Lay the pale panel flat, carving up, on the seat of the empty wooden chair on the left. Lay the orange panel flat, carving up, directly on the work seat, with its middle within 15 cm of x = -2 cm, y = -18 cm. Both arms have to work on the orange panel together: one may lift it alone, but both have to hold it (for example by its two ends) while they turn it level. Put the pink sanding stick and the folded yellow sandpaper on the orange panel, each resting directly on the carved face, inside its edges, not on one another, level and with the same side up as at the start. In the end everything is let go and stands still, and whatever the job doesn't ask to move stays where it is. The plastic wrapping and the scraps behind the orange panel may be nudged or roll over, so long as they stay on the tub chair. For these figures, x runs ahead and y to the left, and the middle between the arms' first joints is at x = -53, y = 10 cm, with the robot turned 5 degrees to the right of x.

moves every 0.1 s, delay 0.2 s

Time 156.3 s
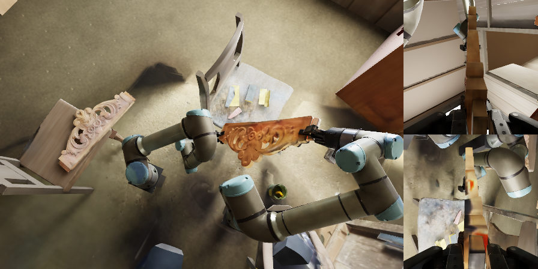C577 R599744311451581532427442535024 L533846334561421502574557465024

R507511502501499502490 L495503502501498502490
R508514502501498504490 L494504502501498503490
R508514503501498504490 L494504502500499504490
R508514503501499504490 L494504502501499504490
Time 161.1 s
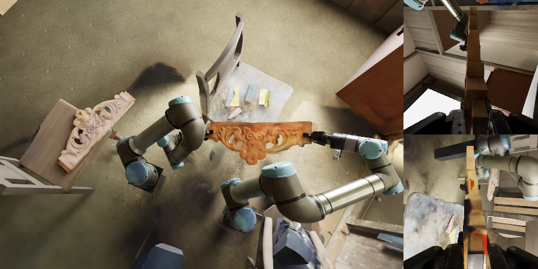C577 R625802323417548529455412516024 L517860340589455508545588484024

R502512503 L497502501501498503490
R504515503501499503490 L498503501501498503490
R504515504501499503490 L498503501500499503490
R504516504501499504490 L498503501501499503490
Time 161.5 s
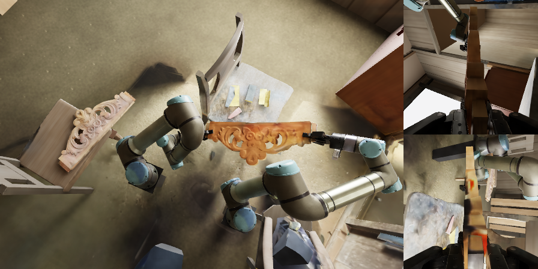C577 R626806323416546528457411516024 L516861340590458509543589485024

R503515504500499504490 L497503501501499503490
R503515504501499503490 L497503500501499503490
R502511504 L498502501
R502511504501499502490 L498501500500499502490
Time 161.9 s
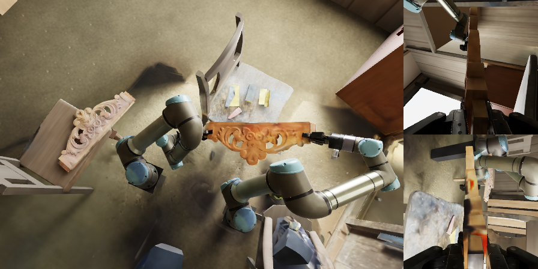C577 R628812325413542528461409514024 L516863340592461510540591487024

R502512504500499503490 L498502501501499502490
R503515504500499504490 L498502501501498503490
R503515504500499504490 L498503501501499503490
R503515504501499503490 L498502501500499503490
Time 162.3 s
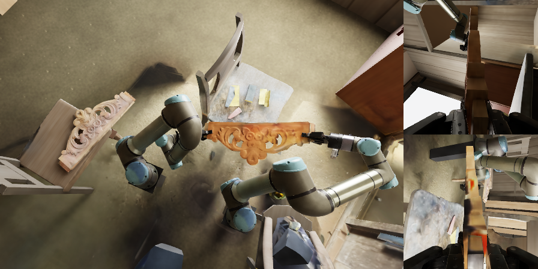C577 R629816326412539527463408513024 L515864341593464510537592488024

R503515504501499503490 L498503501501499503490
R503515504501499503490 L498502501501499503490
R502511503 L498502501
R501510504500499503490 L498502501500499502490
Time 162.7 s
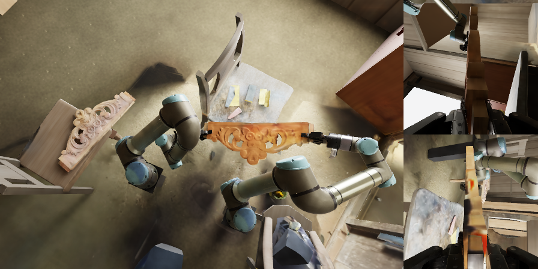C577 R630822327410536526466407511024 L515865341594468511533594489024

R502512504 L498502500
R503515505500499503490 L498503501501498503490
R503515504501499503490 L499503501501499503490
R503515504501499504490 L499503501501499503490
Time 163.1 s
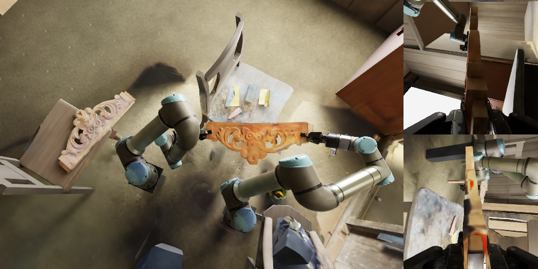C577 R631826328409533525469406511024 L514866341595470512531594490024

R502515504501499504490 L498503500500499503490
R502515505500499503490 L498503500
R501511504 L498502501500499502490
R501511503500499502490 L499502501501499502490
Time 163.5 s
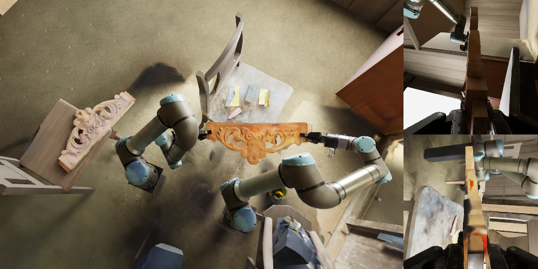C577 R632832330408529525472404509024 L514867341596474513528596491024

R502512503501499503490 L499502501501499503490
R502516504501499504490 L499503500501499503490
R502515504501499503490 L499503501500499502490
R502515505500499503490 L499503501501499502490
